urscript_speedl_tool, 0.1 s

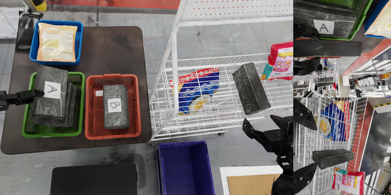R 495 686 174, 7 66 75, 97 -23 11, 92. L -373 780 265, 76 54 36, 56 -83 4, 47. Camera 867, 8 94 33, 100 -9 0

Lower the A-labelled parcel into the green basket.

speedl(in_tool([-0.019, 0.093, 0.014, -0.02, -0.11, 0.24]), a=5) # right
rq_move(21) # right
speedl(in_tool([0.005, -0.033, -0.009, -0.02, -0.08, 0.04]), a=5) # left
rq_move(245) # left
